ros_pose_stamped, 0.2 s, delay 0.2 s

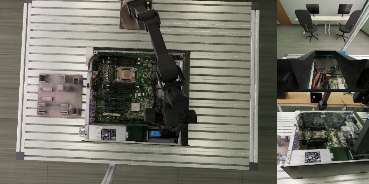R 576 86 347, 88 -9 -46, -10 -100 0, 59. Camera 467 -20 1399, -5 0 -100, 6 100 0
pose: {position: {x: 0.5756, y: 0.0860, z: 0.3470}, orientation: {x: 0.855, y: -0.043, z: 0.517, w: 0.024}}
gripper: {position: 0.0595}

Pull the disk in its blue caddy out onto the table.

pose: {position: {x: 0.5711, y: 0.0850, z: 0.3645}, orientation: {x: 0.845, y: -0.045, z: 0.532, w: 0.022}}
gripper: {position: 0.0857}
